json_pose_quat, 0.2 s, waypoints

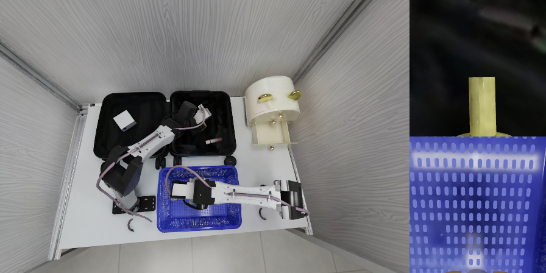R 49 17 106, 3 12 -99, 100 -1 2, 14. L 377 -34 77, 34 -57 -75, -87 -49 -3, 29. Camera 58 1 881, 29 -5 -96, -7 -100 4
{"right": {"position": [0.049, 0.017, 0.106], "rotation": [0.035, -0.707, -0.704, -0.053], "gripper": 0.014}, "left": {"position": [0.377, -0.034, 0.077], "rotation": [0.167, 0.805, -0.475, 0.313], "gripper": 0.029}}

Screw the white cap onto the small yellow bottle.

{"right": {"position": [0.078, -0.010, 0.148], "rotation": [0.029, -0.767, -0.629, -0.127], "gripper": 0.007}, "left": {"position": [0.342, -0.068, 0.125], "rotation": [0.300, 0.690, -0.515, 0.411], "gripper": 0.022}}
